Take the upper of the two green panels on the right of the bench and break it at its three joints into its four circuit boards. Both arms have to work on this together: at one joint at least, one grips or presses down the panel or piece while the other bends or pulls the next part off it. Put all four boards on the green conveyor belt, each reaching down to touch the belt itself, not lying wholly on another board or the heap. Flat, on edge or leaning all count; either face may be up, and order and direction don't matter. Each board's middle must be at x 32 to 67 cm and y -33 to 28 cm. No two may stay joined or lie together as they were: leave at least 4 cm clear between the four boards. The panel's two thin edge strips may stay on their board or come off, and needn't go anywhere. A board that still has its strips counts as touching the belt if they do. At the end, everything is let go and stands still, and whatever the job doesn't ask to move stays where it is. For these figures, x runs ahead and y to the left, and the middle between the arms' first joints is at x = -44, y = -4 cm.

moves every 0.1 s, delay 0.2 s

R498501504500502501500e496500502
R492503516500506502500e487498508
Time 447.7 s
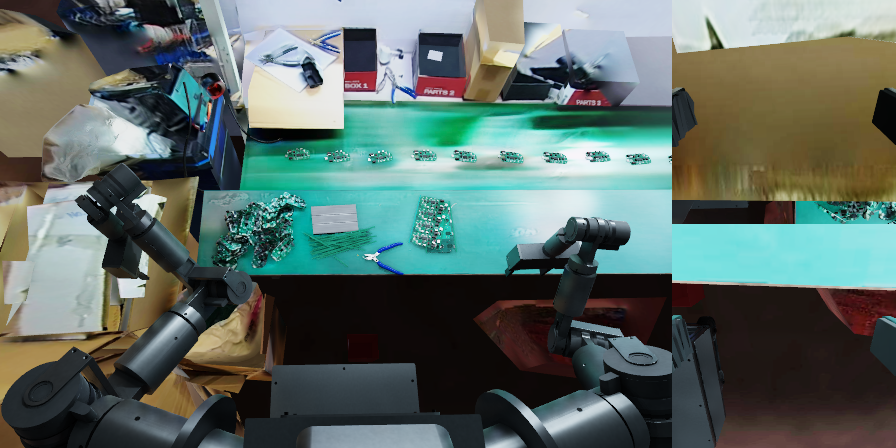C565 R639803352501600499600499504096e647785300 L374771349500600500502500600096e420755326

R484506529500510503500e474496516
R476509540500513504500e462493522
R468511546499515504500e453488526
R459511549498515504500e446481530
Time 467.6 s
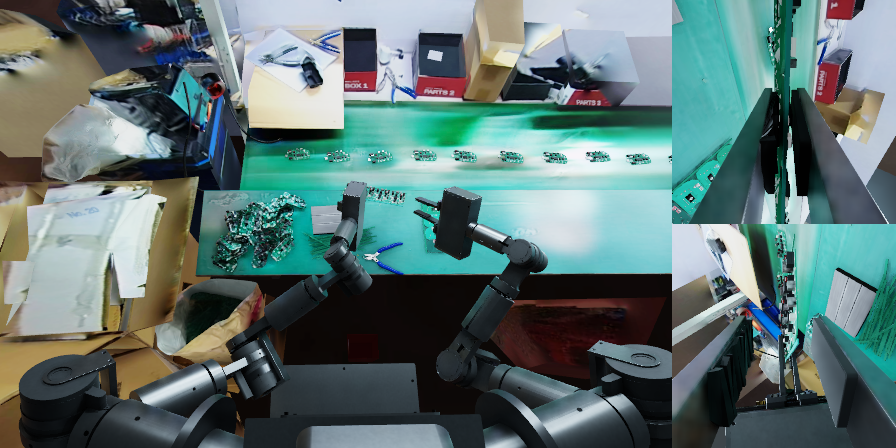C565 R554759386439548563496578437031e572772281 L519770401526554580503417556007e444765292

hold
hold
hold
hold
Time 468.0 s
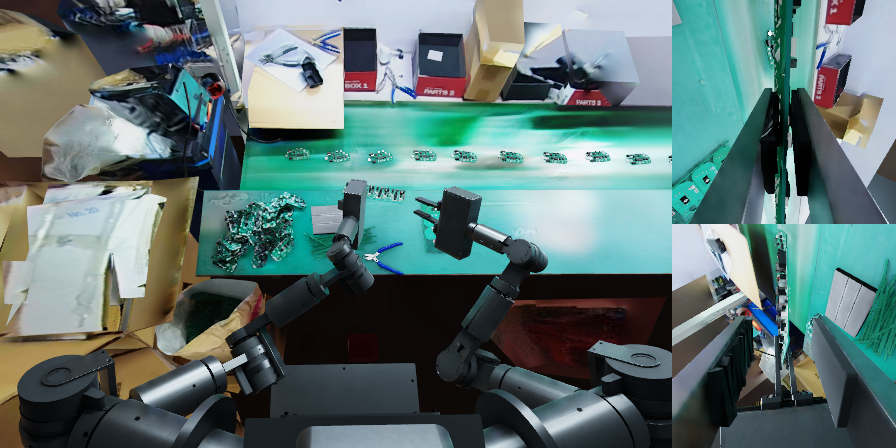C565 R554759386439548563496578437031e572773282 L520770401524555580502417556007e444764294

R498502503500500500495
R496503505500500500495
R494504506e517513502
R492506507e523517503
R494508508
R493507508
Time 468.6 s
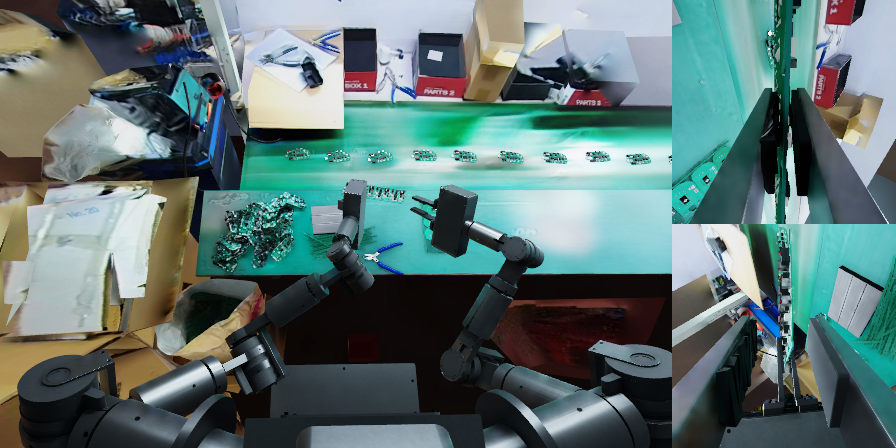C565 R551760388439547563495578437027e575775282 L520770401524555580502417556007e444764294

R493506507e516509503
R492506507e521512505
R494507508
R493506508
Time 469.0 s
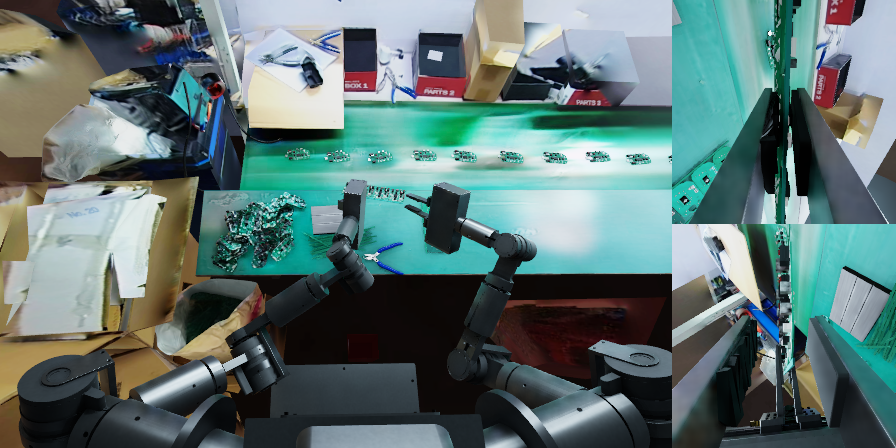C565 R548763392439548563495578437027e580778283 L520770401524555580502417556007e444764294

R492506508
R492506508e512506504
R493506507e515507505
R495506507
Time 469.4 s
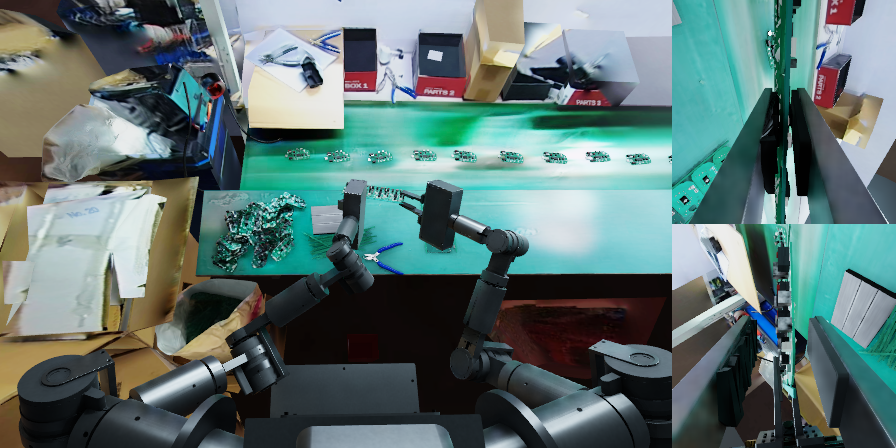C565 R545766395439548563495578437027e583779284 L520770401524555580502417556007e444764294

R495504505
R496503504
R498502502501500500473e506503502
R499500500501500500473e507503501
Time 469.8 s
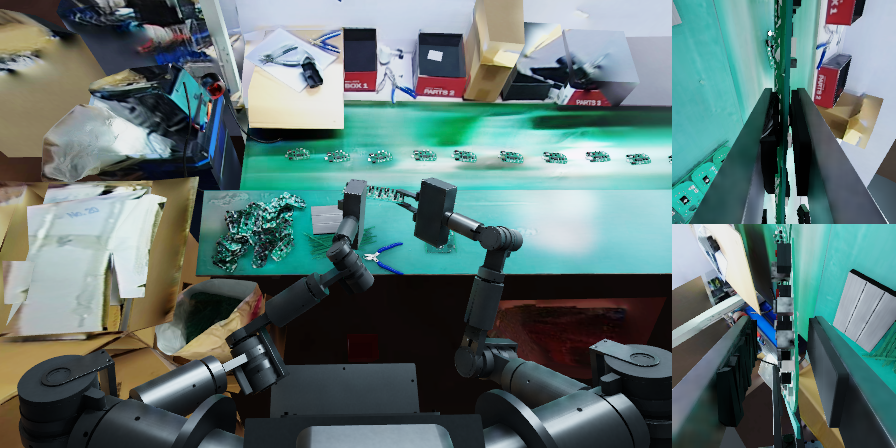C565 R542768398439548563496578437027e586781286 L520770401524555580502417556007e444764294

R500501499499500499492
R500500500499500500492
R500500501500500501492
R501500500499498497492
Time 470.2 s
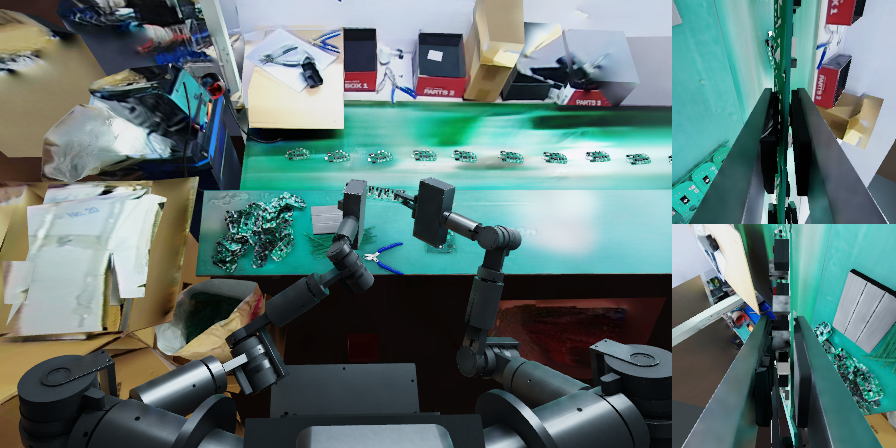C565 R542768398439548563496578437008e587781287 L520770401524555580502417556007e444764294

R501499500498495494492
R501497503498493493492
R501497503497493491492
R501496503497493490492
